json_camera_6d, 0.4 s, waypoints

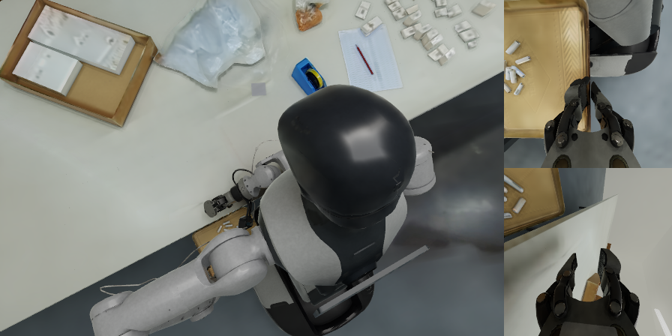R -149 150 1108, -81 51 30, -34 1 -94, 39. L -53 391 1184, 49 -10 87, 46 88 -16, 2. Camera 1200, 0 -18 -98
{"right": {"position": [-0.149, 0.150, 1.108], "rotation": [0.480, 0.863, -0.160, -0.336, 0.012, -0.942], "gripper": 0.039}, "left": {"position": [-0.053, 0.391, 1.184], "rotation": [0.744, -0.473, -0.472, 0.457, 0.875, -0.158], "gripper": 0.002}}

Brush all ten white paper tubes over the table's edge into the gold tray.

{"right": {"position": [-0.090, 0.036, 1.086], "rotation": [0.474, 0.867, -0.154, -0.339, 0.018, -0.940], "gripper": 0.040}, "left": {"position": [-0.047, 0.396, 1.131], "rotation": [0.745, -0.475, -0.469, 0.456, 0.875, -0.162], "gripper": 0.000}}
